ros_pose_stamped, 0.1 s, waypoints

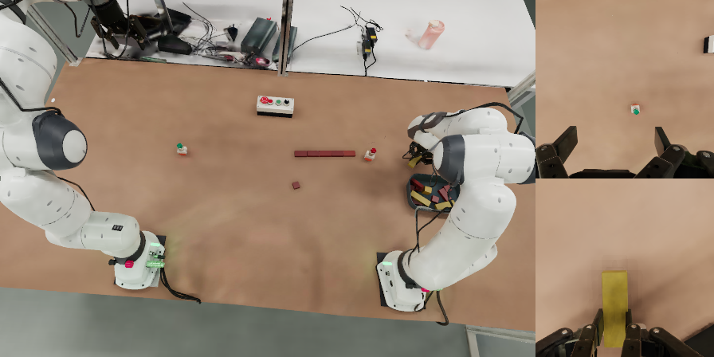R 489 -638 34, 2 2 -100, -57 -82 -2, 27. L 584 515 483, 0 -8 -100, -3 -100 8, 88. Camera -141 14 1178, 39 1 -92, 8 -100 2
right_pose: {position: {x: 0.4893, y: -0.6377, z: 0.0335}, orientation: {x: -0.954, y: 0.301, z: -0.006, w: 0.010}}
right_gripper: {position: 0.0274}
left_pose: {position: {x: 0.5840, y: 0.5155, z: 0.4828}, orientation: {x: 0.999, y: -0.015, z: -0.001, w: 0.039}}
left_gripper: {position: 0.0878}

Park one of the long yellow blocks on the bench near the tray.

right_pose: {position: {x: 0.4912, y: -0.6361, z: 0.0182}, orientation: {x: -0.954, y: 0.299, z: 0.003, w: -0.003}}
right_gripper: {position: 0.0000}
